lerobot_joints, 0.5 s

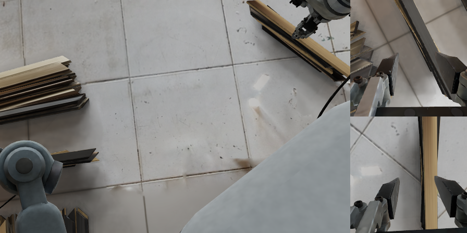R joints -78 12 7 92 68 -41 -6, 308 -494 153, 16 5 -99, 23 -97 -1, 46. L joints 61 -70 -13 -103 -92 35 -86, 413 253 166, 25 18 -95, 58 -81 0, 46. Camera 113 50 1188, 19 -14 -97, -60 -80 0
{"right_j1.pos": -77.8, "right_j2.pos": 12.1, "right_j3.pos": 6.6, "right_j4.pos": 92.3, "right_j5.pos": 67.8, "right_j6.pos": -41.2, "right_j7.pos": -5.9, "right_grip.pos": 46, "left_j1.pos": 61.3, "left_j2.pos": -70.3, "left_j3.pos": -13.2, "left_j4.pos": -102.8, "left_j5.pos": -91.8, "left_j6.pos": 34.8, "left_j7.pos": -85.7, "left_grip.pos": 45}

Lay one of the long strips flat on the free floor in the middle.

{"right_j1.pos": -49.9, "right_j2.pos": 13.6, "right_j3.pos": -23.5, "right_j4.pos": 81.1, "right_j5.pos": 65.8, "right_j6.pos": -41.4, "right_j7.pos": -11.9, "right_grip.pos": 45, "left_j1.pos": 46.4, "left_j2.pos": -59.7, "left_j3.pos": 0.5, "left_j4.pos": -92.1, "left_j5.pos": -112.0, "left_j6.pos": 13.7, "left_j7.pos": -87.6, "left_grip.pos": 45}
